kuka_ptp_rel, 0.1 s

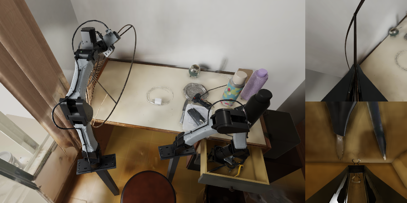R joints -106 122 54 -44 -3 4, -52 -438 -93, 15 35 -93, -93 35 -2, 31. L joints -14 103 120 -34 22 45, 484 46 437, 77 -58 -26, -60 -52 -61, 6. Camera -388 -13 969, 62 -11 -78, -17 -98 0

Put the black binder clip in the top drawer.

R: PTP_REL {A1 0.00, A2 0.63, A3 0.03, A4 0.58, A5 0.00, A6 -0.01}
R: GRIP(24.6)
L: GRIP(0.0)
